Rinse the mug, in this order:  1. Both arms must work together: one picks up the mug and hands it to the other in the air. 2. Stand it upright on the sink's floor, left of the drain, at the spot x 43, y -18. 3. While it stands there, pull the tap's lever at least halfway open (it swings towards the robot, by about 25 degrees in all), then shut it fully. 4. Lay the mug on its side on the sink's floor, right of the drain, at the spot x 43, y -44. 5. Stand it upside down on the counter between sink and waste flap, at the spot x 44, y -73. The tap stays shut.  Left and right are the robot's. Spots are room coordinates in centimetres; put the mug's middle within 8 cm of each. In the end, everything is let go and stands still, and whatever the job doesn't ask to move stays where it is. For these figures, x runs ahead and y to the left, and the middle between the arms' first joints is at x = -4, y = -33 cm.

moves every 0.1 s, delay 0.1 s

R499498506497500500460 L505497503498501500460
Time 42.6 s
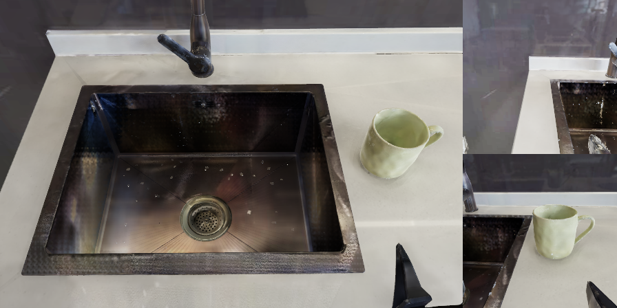C553 R561610301490506599600502510088 L410605295497497600600498503088

R499497513495500500460 L509495505495502500460
R499488524492502499471 L516486510492503500472
R499481532490502499490 L521482513490504500492
R500483527494502499500 L516487511492503500500
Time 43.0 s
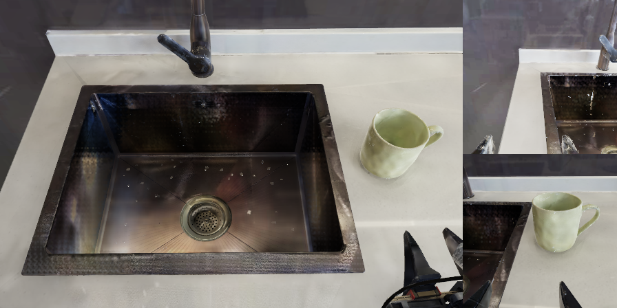C553 R560611307490519598600502509047 L415603298503506600600497497047

R500486527493502499500 L516488511491503499500
R499488532488502499500 L520486514488504499500
R499488531489502500500 L521485513489504499500
R499494530487503500500 L521485513488504500500
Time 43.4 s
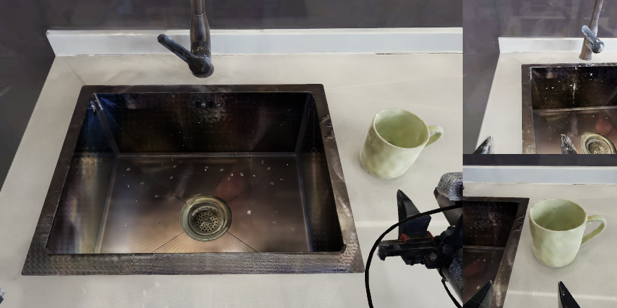C553 R559606318493533594600501508046 L424597303510520598599495491047

R499495532485503500500 L523485515486505500500
R500495528487502500500 L520487513489504500500
R500499528486502499500 L522488512488505499500
R499502532484502499500 L525486514486506500500
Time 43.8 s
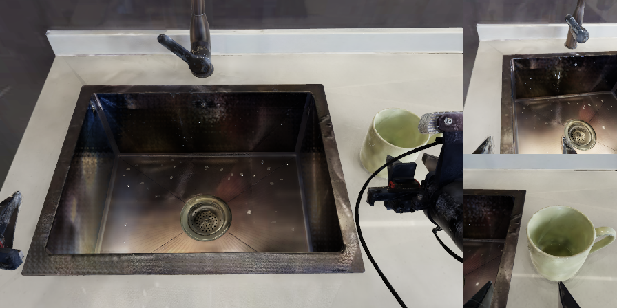C553 R557605330495549587600501506046 L432593309516535592599493485047

R500501527487503499500 L522486512489505499500
R500504524487503499500 L523488511488505499500
R500505526486502499500 L525487512486506500500
R500504522489502499500 L522487511488506499500
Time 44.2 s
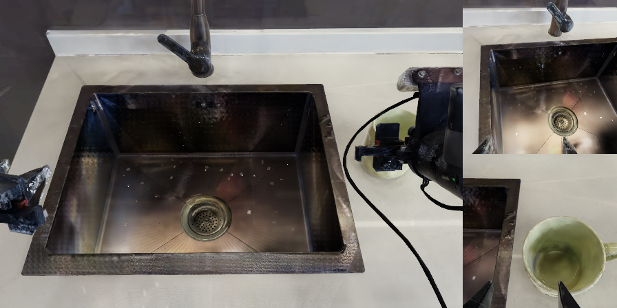C553 R556606343498565576600499503046 L442586316524551583597488479047

R500503514492502500500 L522488510487506500500
R501501509494502500500 L523488510487506500500
R501500508495501500500 L522488510488506500500
R502500504497501499500 L512495504492503500500
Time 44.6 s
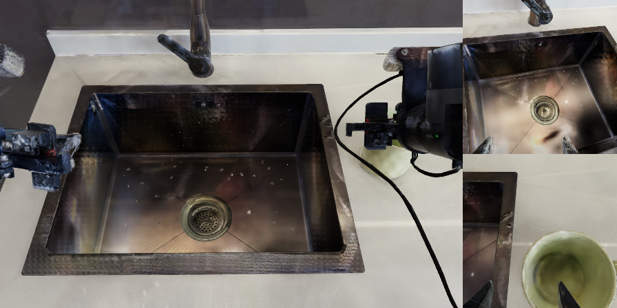C553 R556607348499572570600499502046 L450582321530561573595484474047

L509496503494502500500
R501498500 L510494503494502500500
R501497500 L511492505494503499500
R502497500 L509494503495503500500
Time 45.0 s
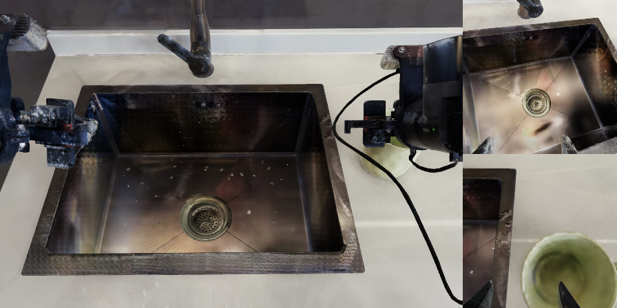C553 R556608348500573568600498502046 L454580323533567567594481473047

R502497500 L507496502496502500500
R501497500 L505496502497501500500
R501497500 L505496502497502500500
R501497500 L506495502497502500500
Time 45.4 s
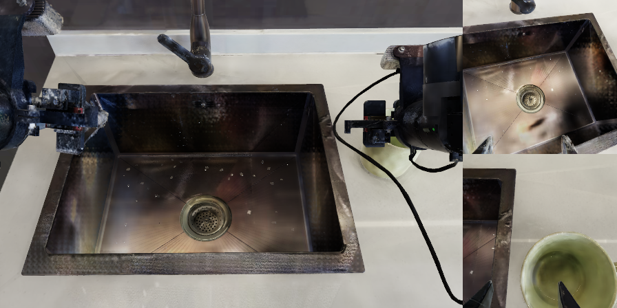C553 R556608348500573568600498502046 L457578325534570563594479472047

R502497500 L506496502496502500500
R501497500 L503498500
R501497500
R501497500 L499499499
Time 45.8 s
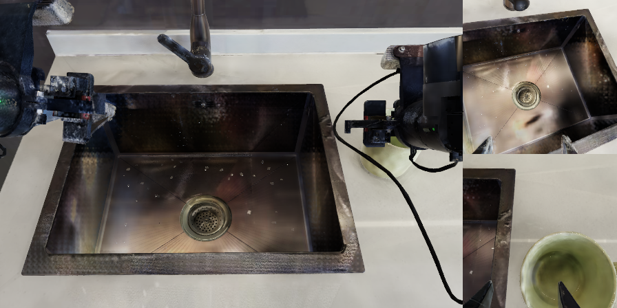C553 R556608348500573568600498502046 L459577326536572559593478471047

R501498500 L500498500
R501498500 L500498500
R501498500 L499498499
R501498500 L499498499
R501498500 L500498499
R501498500 L500498500
R501498500 L499498500
R500498500 L499498499
L500498499
L500498499
R500506504 L499498500
R500513508 L499498500
R499519511 L499498499
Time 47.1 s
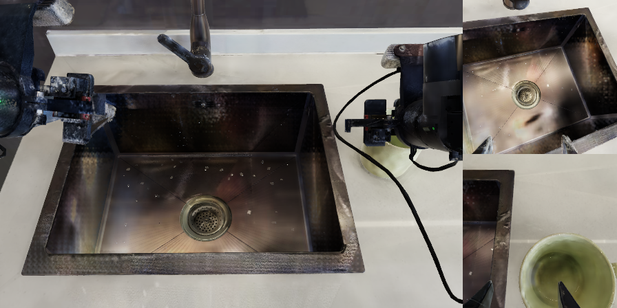C553 R556608349500573569600498502046 L459577326536572559593478471047

R499521510 L500498499
R499518509 L500498499
R499514508 L499498500
R499510505 L499498500
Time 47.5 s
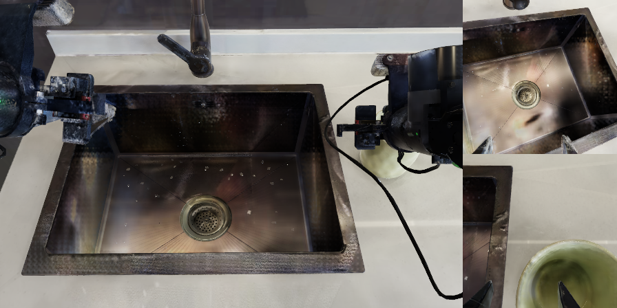C553 R555615352501573568600498502046 L459577326536572559593478471047

R499508504 L500498499
R500508504 L500498499
R500510504 L499498500
R499510503 L499498500
